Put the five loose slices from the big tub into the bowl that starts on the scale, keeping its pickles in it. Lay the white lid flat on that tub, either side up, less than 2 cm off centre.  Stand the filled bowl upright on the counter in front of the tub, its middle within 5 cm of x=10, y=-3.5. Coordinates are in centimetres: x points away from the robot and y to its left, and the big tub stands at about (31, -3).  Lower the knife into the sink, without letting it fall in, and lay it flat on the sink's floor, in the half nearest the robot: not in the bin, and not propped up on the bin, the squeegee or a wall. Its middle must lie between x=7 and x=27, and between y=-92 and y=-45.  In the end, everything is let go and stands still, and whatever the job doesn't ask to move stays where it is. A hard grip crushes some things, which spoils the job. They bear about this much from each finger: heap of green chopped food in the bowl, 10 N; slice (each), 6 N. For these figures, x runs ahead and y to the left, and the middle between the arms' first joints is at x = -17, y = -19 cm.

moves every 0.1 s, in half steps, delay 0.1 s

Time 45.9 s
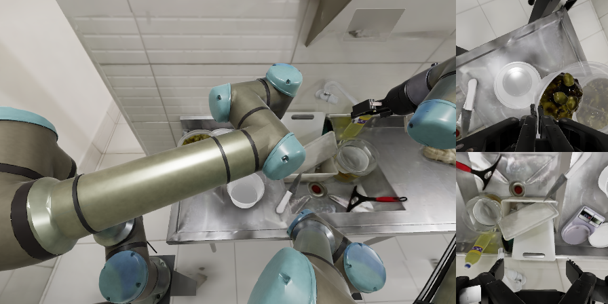C553 R607601363499586551400502495087 L516637346484598507411482543004

L426616429
L419620428
L414620431
L415614438
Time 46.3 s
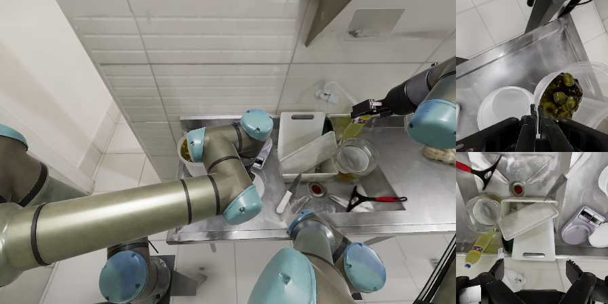C553 R607601363499586551400502495087 L503658333484598507411482543004

L419604445
L429588455
L444568465
L465542478
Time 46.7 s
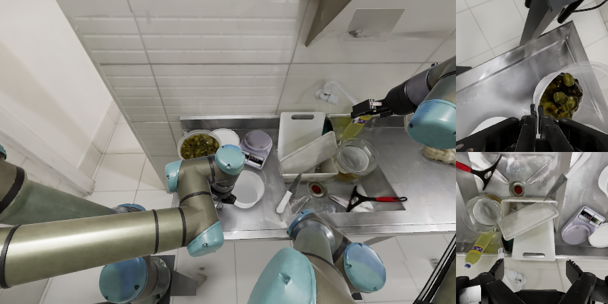C553 R607601363499586551400502495087 L488676324484598507411482543004

L485518490
L497504499
hold
hold
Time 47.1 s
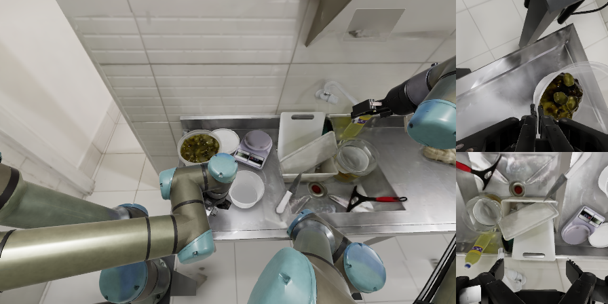C553 R607601363499586551400502495087 L485679322484598507411483543004

hold
hold
hold
hold
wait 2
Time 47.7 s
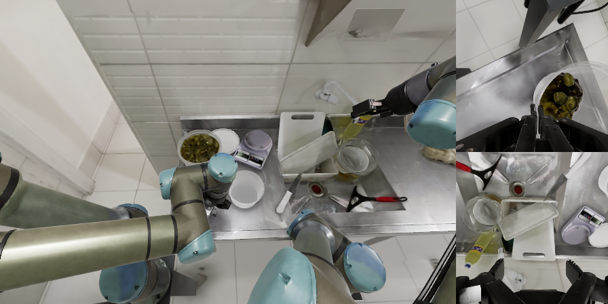C553 R607601363499586551400502495087 L485680322484598507411483543004

hold
L500510500
L500520500
L500528500
L500528500
L500530500
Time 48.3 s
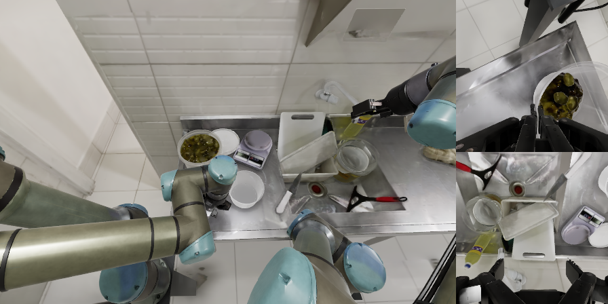C553 R607601363499586551400502495087 L485683322484598507411483543004

L499530498
L499522498
L499514498
L500506500500500500527
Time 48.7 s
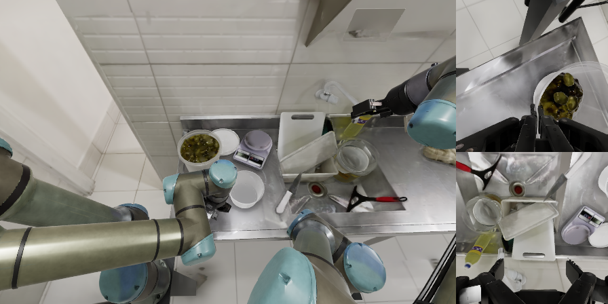C553 R607601363499586551400502495087 L485687322484598507411483543004

L500502500500500500527
L500500500500500500527
L499498498500500500513
L503476498
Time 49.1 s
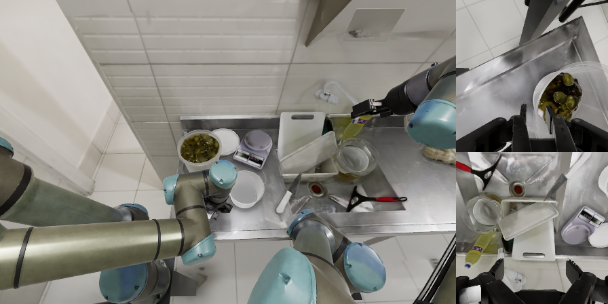C553 R607601363499586551400502495087 L485688322484598507411483543030

L507454496
L504432532499500498492
L493430566498500497492
L487428596498500497492
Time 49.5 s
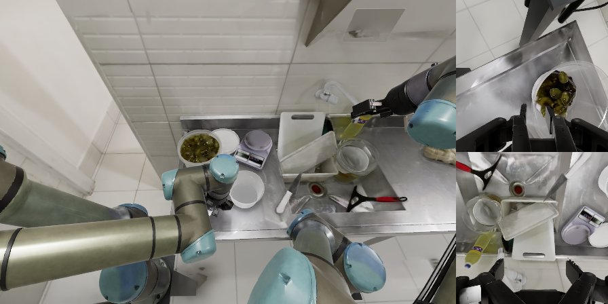C553 R607601363499586551400502495087 L486680324485599507411483543027

L486432597498498497500
L488432598
L487432599498498497500
L488432598
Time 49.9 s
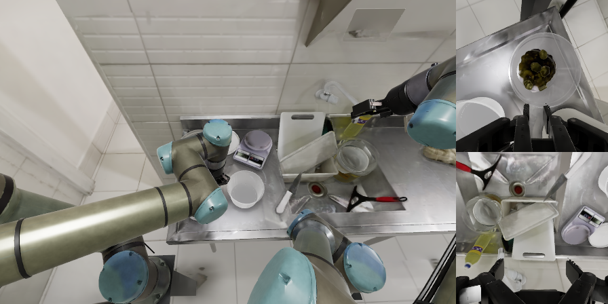C553 R607601363499586551400502495087 L484667342487599506411486542023

L487434599498500497500
L487434599498500497500
L487434599499500494500
L487434599
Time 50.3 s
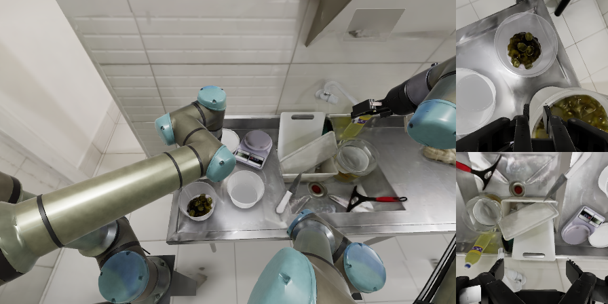C553 R607601363499586551400502495087 L481655360489599505410488542023

L487434599498498497500
L487434599498498497500
L487434599
L488436598498500497500
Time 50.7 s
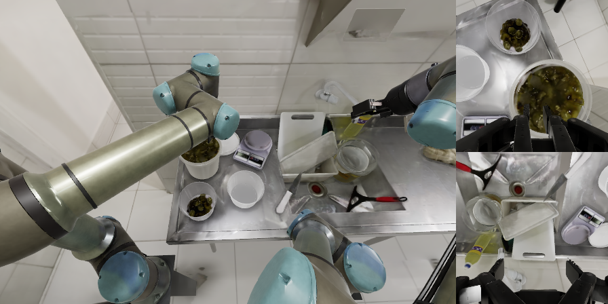C553 R607601363499586551400502495087 L479643378492600504410491542023

L487436599
L492460564
L497482527
hold
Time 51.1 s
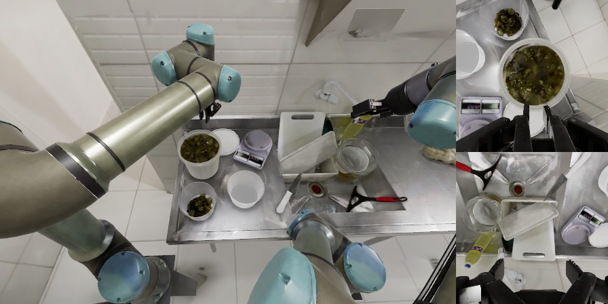C553 R607601363499586551400502495087 L477633393493600503409492542023

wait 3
L503516514499500498500
L508556551498500497500
L512616599497498495500
L507670636497498495500
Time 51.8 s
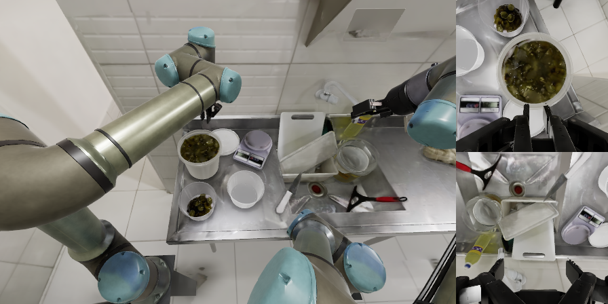C553 R607601363499586551400502495087 L478639398494600503409494542023

L495714652497498495500
L478732645496500493500
L464730625496500493500
L460694593497500495500
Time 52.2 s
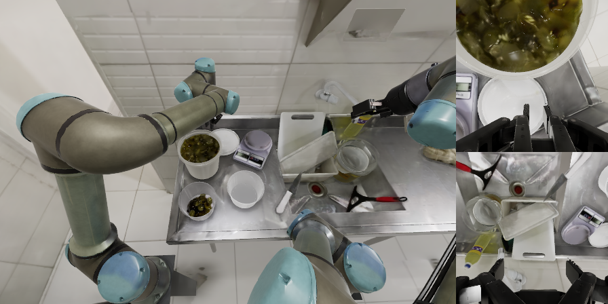C553 R607601363499586551400502495087 L477676423498600500409498541023

L469634556
L484562525
L497516506
hold
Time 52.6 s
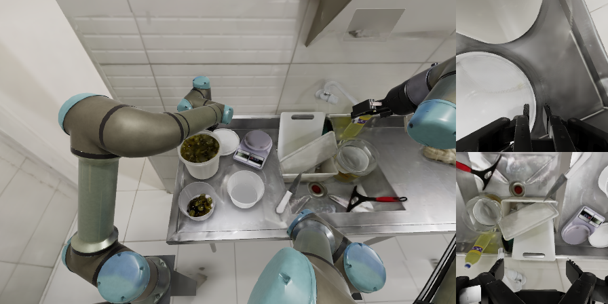C553 R607601363499586551400502495087 L472698433500600500409500541023

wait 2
L502512499
L503522498
L503532498
L502532499
L499524498
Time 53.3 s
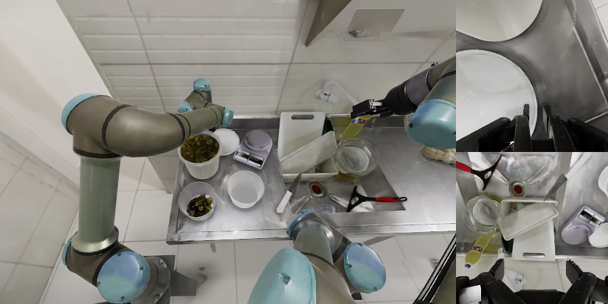C553 R607601363499586551400502495087 L472701433500600500409500541023

L499516498
L499508498500498500478
L500504500500498500478
L499502498500500500479
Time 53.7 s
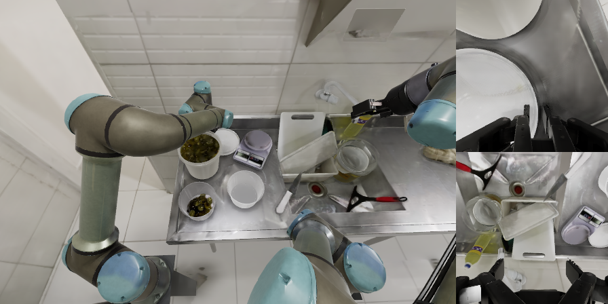C553 R607601363499586551400502495087 L472703433500600500409500540013

L499498498
L497490499
L497484499
L499458498
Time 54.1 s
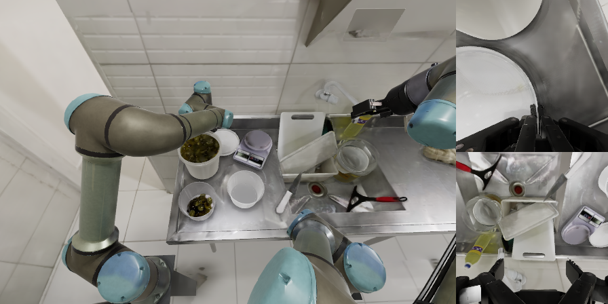C553 R607601363499586551400502495087 L472703432500600500409500541004

L499440498
L504422500
L509422500
L519420501
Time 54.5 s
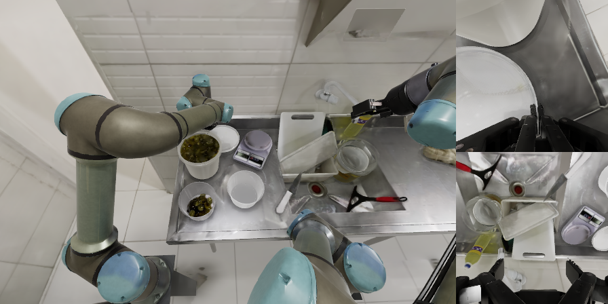C553 R607601363499586551400502495087 L472693432500600499409500541004

L523420501
L526420502
L525420500
L523420501
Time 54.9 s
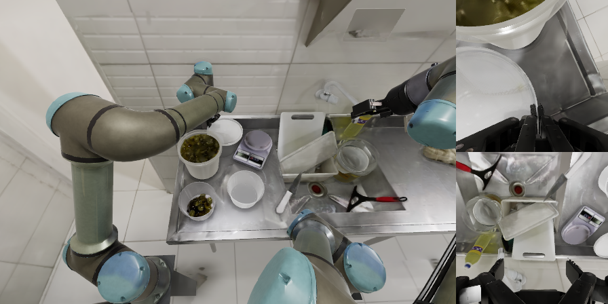C553 R607601363499586551400502495087 L476680432500600499409500541004

L523420501
L520422503
L517422502
L512422500
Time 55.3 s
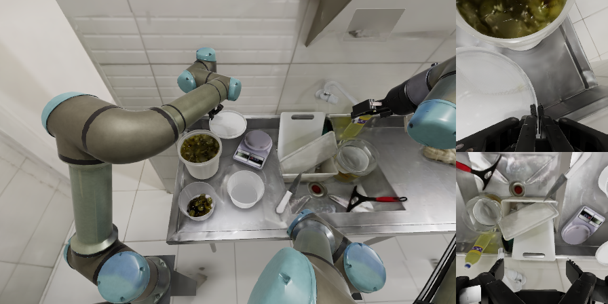C553 R607601363499586551400502495087 L480666432500600499409500541004

L511420499
L506448499
L503474501
hold
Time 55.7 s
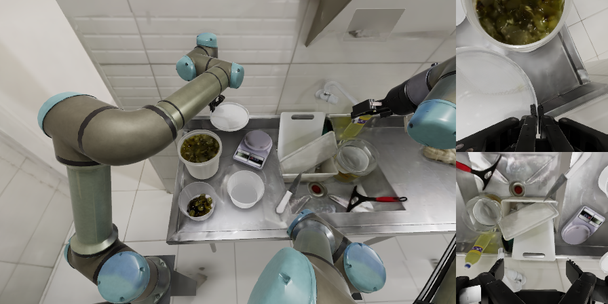C553 R607601363499586551400502495087 L482655432500600500409500541004

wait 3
L491496491
L464494468499500498497
L427496431498500497497
L396500395496500493497
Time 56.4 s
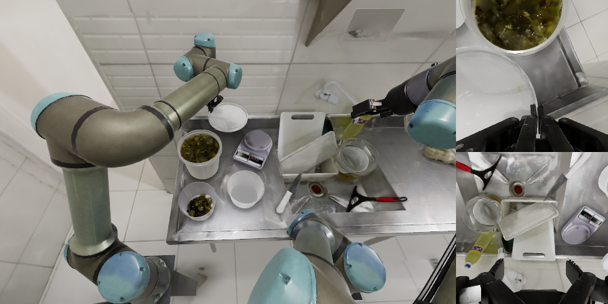C553 R607601363499586551400502495087 L478654429500600499409500541004

L384506370496500493497
L382512358494500494497
L394518360496500493497
L415522380497500495497
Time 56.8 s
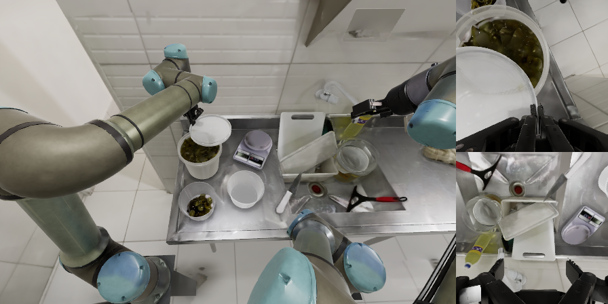C553 R607601363499586551400502495087 L458655406504600496409505541004

L446518420
L475508464
L493502492
hold
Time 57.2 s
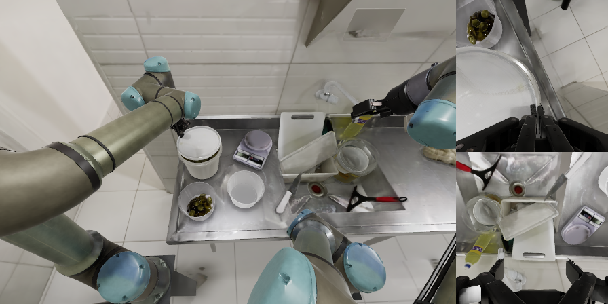C553 R607601363499586551400502495087 L449658393506600496409507540004

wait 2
L500510500
L500518500
L499520498
L500516500
L500508500499500498521
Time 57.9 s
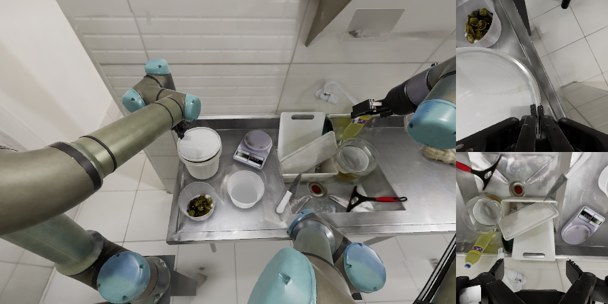C553 R607601363499586551400502495087 L448660393506600496409507540004

L500506500499500498521
L499502498500500500521
L502500499498500501508
L501478497
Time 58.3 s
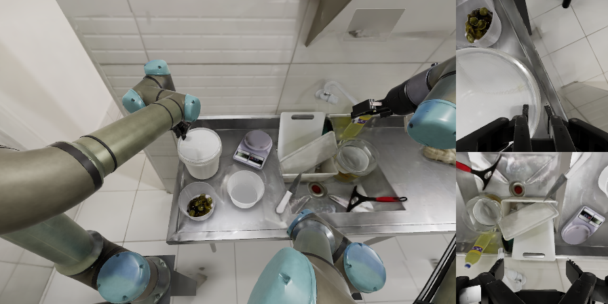C553 R607601363499586551400502495087 L448661393506600496409508540025

L502458499
L531430494504500503500
L561414491505500504500
L586402486506500506500
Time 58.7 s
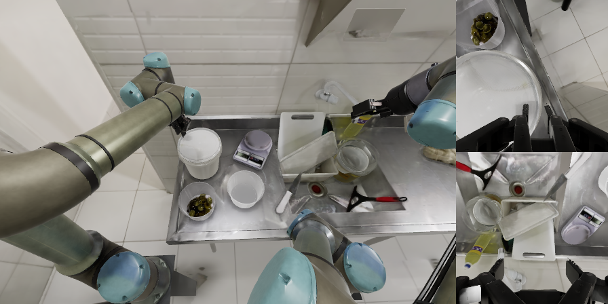C553 R607601363499586551400502495087 L451652392506600496409507540025

L586404486504500507500
L587406484506500506500
L585406484506500506500
L554440490
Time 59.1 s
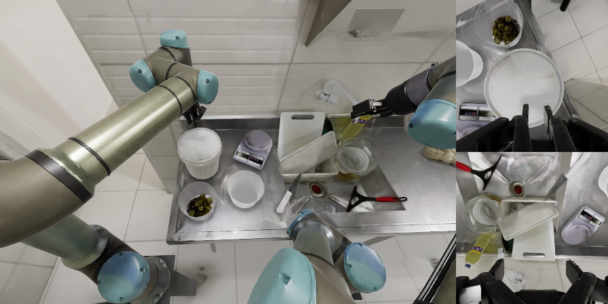C553 R607601363499586551400502495087 L469633389501600499409501541025

L525472495
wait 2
R498506501
R496520505497504504500
R489544509493508508500
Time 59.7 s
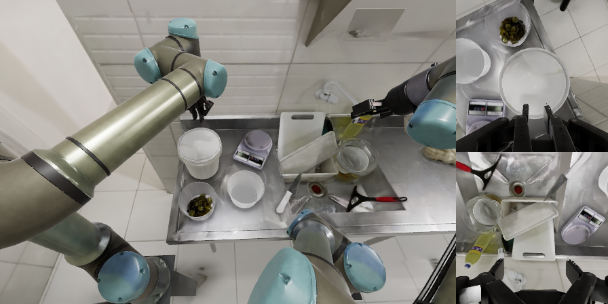C553 R607602364499586551400502495087 L472630389500600500409500541025

R482568512489512513500
R474590515484514516500
R467610514482518517500
R456626511478522519500
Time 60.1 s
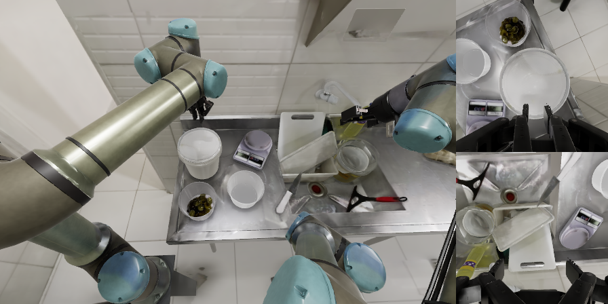C553 R603614366496589544400494503087 L472630389500600500409500541025

R447640504476524518500
R438648496475526516500
R430654486473528513500
R425656473472530511500
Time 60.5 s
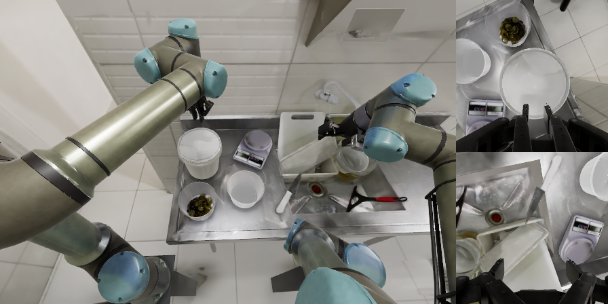C553 R594639366492594532403485520087 L472630389500600500409500541025

R423654461472530507500
R424650446472528504500
R427642435475528500500
R435630429476526498500
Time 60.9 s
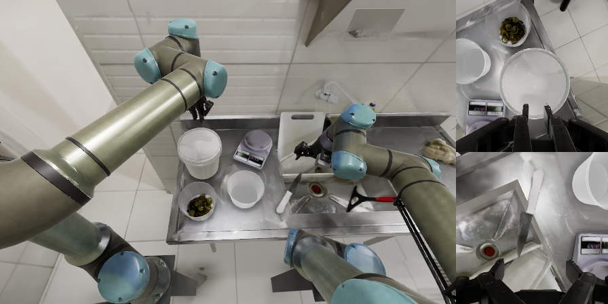C553 R580667359492598517409486540087 L472630389500600500409500541025

R443616426479524496500
R452600426483522494500
R462584432487520493500
R471568440489516492500
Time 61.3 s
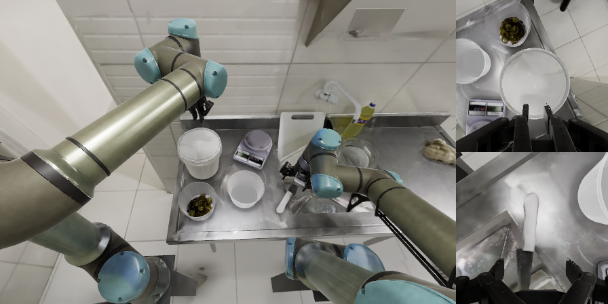C553 R570687346496600505416494554087 L472630389500600500409500541025

R481550453490510494500
R488530470494506497500
R495512487
R498504497
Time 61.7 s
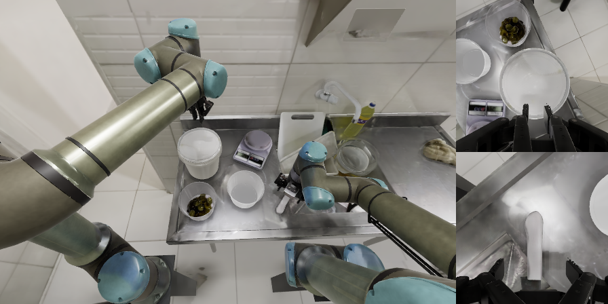C553 R567695338500600500420500560087 L472630389500600500409500541025

hold
hold
hold
R499510498500498500460
R498520497500496500460
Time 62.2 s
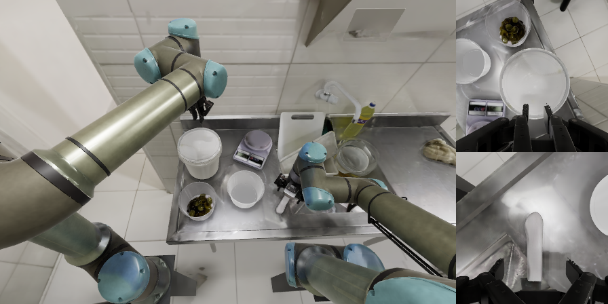C553 R566696338500600500420500560087 L472630389500600500409500541025

R498528497500496500460
R499528498500498500478
R500528500500500500494
R500528500
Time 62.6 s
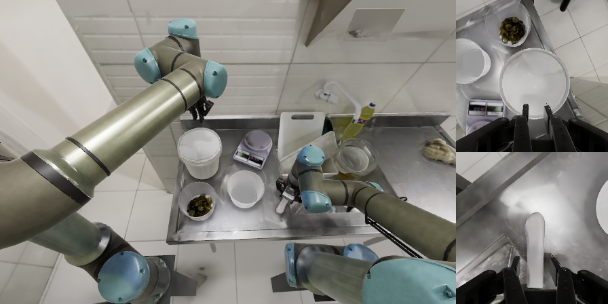C553 R566700337500600500419500559046 L472630389500600500409500541025

R500522500
R500516500
R500506500500500500460
R500502500500500500460
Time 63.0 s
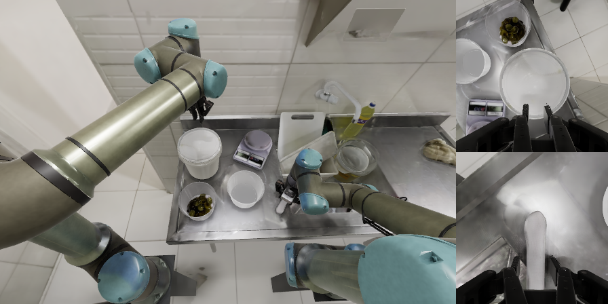C553 R566704338500600500419500559045 L472630389500600500409500541025

R500498500500500500460
R500498500500500500470
R500486500500500500470
R501476502500500500470
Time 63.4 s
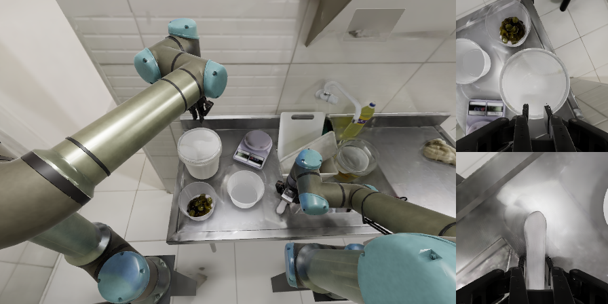C553 R566704337500600500419500559030 L472630389500600500409500541025

R526456510500516500490
R549446518500534500490
R572438526502546499490
R573442528502546499490
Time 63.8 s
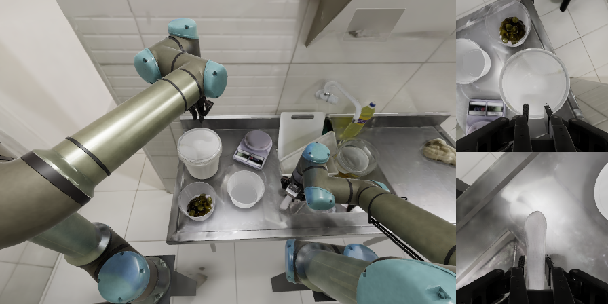C553 R572696339500600500427500568030 L472630389500600500409500541025

R577444528500546500490
R576446529500546500490
R549464518500530500490
R520484507500512500490
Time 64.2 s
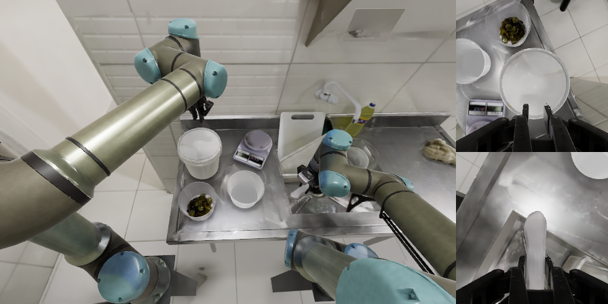C553 R586686344500600500451500587030 L472630389500600500409500541025

hold
hold
hold
hold
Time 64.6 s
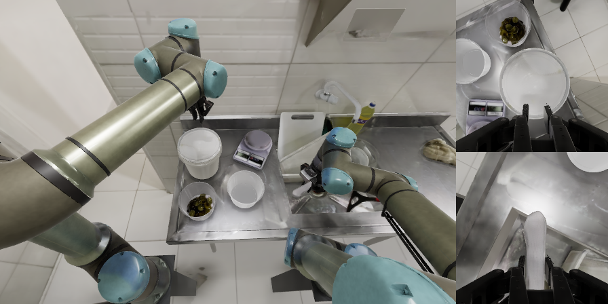C553 R586686344500600500451500587030 L472630389500600500409500541025

R503504505
R507516512500504500490
R513536523500508500490
R519556530500512500490
R526576534500514500490
R529590536500516500490
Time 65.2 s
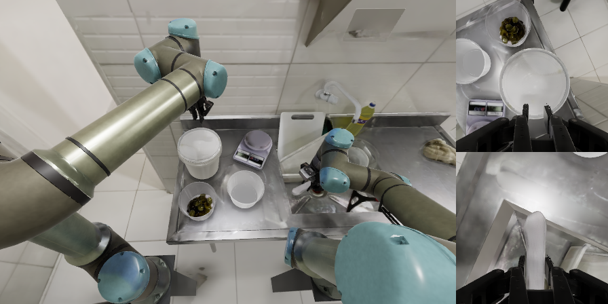C553 R589692349500600500455500589030 L472630389500600500409500541025

R532604533500518500490
R531614526498520501490
R529620516498520501490
R526620506498522501490
